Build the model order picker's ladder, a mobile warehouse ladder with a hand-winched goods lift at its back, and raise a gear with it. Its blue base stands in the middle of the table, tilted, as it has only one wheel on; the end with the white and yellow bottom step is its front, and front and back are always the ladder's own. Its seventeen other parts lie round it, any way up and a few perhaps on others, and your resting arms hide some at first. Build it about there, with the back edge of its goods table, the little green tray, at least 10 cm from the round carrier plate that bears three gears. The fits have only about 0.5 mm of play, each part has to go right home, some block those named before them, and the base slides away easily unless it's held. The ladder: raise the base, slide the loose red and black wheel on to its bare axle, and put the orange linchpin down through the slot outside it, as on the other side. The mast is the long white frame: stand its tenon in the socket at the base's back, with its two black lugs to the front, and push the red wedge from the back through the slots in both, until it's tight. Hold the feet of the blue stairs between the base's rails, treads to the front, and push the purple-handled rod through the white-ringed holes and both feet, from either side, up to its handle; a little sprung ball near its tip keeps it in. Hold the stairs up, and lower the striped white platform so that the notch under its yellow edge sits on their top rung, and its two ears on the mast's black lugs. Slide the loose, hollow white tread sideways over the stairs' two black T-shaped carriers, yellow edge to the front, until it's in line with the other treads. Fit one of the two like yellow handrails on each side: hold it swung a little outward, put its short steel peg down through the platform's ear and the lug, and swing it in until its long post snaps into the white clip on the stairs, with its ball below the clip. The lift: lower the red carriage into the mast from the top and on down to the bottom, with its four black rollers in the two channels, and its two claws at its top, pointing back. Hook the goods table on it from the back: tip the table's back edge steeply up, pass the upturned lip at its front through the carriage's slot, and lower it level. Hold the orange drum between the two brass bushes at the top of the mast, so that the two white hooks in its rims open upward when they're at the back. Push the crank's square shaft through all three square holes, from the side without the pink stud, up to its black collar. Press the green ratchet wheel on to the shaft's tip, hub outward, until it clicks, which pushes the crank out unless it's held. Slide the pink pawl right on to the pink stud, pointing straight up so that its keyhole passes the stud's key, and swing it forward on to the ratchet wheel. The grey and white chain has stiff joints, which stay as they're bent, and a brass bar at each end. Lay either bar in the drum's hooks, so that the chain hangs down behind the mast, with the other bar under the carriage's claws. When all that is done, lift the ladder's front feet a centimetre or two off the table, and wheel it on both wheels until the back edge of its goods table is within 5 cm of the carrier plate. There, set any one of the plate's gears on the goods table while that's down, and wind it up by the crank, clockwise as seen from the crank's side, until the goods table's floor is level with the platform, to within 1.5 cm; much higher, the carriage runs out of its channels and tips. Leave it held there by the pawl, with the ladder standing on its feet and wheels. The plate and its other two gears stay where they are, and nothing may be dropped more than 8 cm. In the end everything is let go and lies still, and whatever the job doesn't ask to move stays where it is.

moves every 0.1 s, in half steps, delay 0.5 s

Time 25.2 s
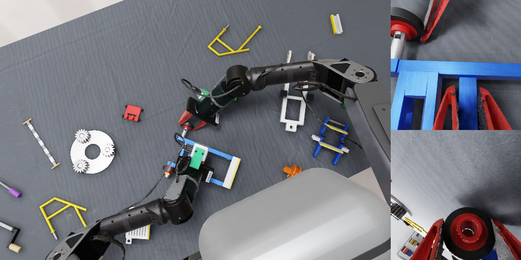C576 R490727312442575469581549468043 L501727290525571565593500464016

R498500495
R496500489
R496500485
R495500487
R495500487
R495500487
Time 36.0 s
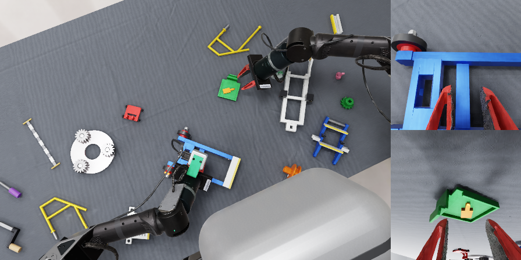C576 R534720346453588494524506403036 L500720284526571565593500463023

R491520491
R491518491
R494514493
R495514496
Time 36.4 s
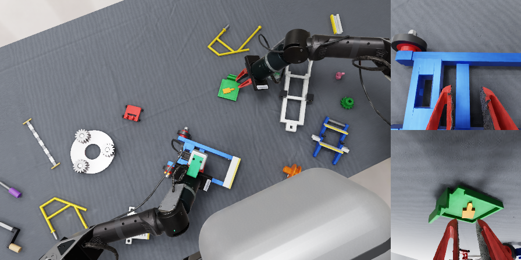C576 R531722346453588494525506403018 L500720284526571565593500463023

R497514497
R495516496
R496514494
R496514494
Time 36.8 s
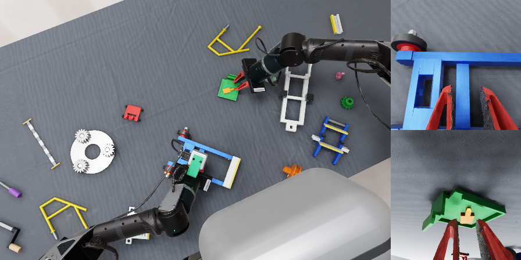C576 R530724345453588494525506403018 L500720284526571565593500463023

R495512496
R497512497
R497512497
R498512495
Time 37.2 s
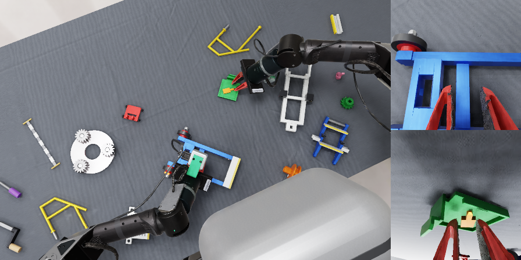C576 R529726345453588494525506403018 L500720284526571565593500463023

R498512495
R498512495
R497512497
R498512495
